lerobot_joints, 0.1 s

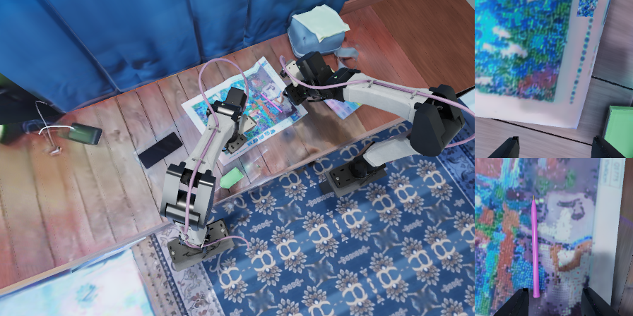R joints 20 85 53 -25 1 2, 346 -183 124, 52 17 -84, 32 -95 0, 29. L joints -41 105 78 -62 1 29, 256 82 102, 2 -4 -100, -94 -33 -1, 40. Camera -13 179 931, 24 -11 -96, -40 -92 1
{"right_j1.pos": 20.3, "right_j2.pos": 84.8, "right_j3.pos": 52.7, "right_j4.pos": -24.7, "right_j5.pos": 1.0, "right_j6.pos": 1.6, "right_grip.pos": 32, "left_j1.pos": -41.1, "left_j2.pos": 104.6, "left_j3.pos": 78.4, "left_j4.pos": -61.5, "left_j5.pos": 0.8, "left_j6.pos": 29.5, "left_grip.pos": 45}

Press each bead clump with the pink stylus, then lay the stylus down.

{"right_j1.pos": 24.9, "right_j2.pos": 96.4, "right_j3.pos": 48.8, "right_j4.pos": -2.8, "right_j5.pos": 2.9, "right_j6.pos": 3.6, "right_grip.pos": 31, "left_j1.pos": -29.3, "left_j2.pos": 91.1, "left_j3.pos": 69.1, "left_j4.pos": -61.1, "left_j5.pos": 4.0, "left_j6.pos": 28.6, "left_grip.pos": 90}
